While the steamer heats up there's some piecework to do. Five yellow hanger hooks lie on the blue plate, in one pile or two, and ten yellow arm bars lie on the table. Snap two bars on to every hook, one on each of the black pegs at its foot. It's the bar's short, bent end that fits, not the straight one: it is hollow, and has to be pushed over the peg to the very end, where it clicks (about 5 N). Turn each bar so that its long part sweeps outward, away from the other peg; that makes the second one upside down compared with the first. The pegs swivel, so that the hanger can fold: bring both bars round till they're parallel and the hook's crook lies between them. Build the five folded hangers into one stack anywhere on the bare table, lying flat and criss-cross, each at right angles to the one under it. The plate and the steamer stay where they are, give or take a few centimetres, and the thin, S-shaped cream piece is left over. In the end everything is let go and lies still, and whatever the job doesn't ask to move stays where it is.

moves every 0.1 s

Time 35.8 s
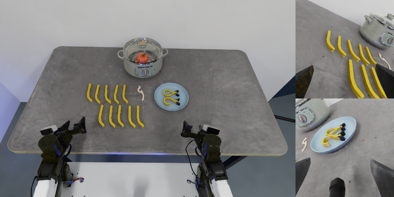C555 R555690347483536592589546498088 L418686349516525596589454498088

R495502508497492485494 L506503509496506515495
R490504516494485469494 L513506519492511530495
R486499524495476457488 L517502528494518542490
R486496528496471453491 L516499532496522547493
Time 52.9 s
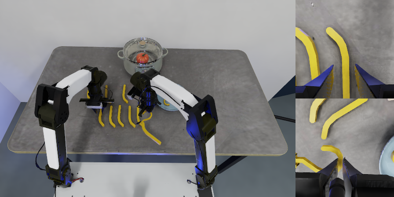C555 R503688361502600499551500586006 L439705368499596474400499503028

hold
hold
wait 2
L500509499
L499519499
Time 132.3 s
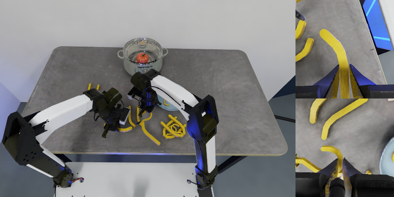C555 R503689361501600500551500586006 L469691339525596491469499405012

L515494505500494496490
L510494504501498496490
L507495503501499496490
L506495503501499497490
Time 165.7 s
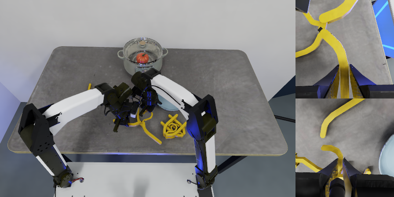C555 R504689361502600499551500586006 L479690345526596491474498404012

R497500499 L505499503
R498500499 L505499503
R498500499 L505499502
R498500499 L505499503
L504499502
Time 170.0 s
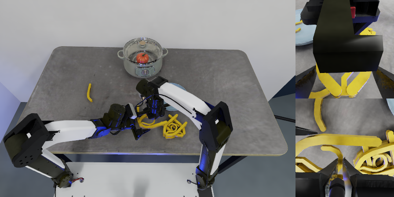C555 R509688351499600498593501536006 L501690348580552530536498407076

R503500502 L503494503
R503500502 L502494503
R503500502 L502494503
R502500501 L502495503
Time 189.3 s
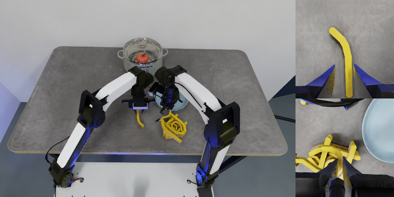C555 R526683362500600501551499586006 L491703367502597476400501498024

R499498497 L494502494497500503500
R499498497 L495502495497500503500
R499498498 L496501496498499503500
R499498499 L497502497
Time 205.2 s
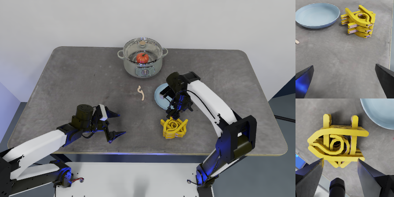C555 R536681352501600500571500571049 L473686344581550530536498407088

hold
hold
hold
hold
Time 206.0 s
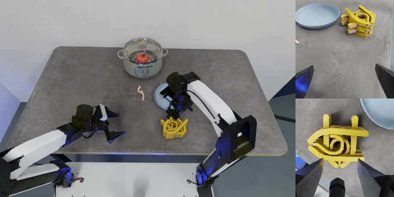C555 R536681352501600500571500570049 L473686344581550530536498407088

done
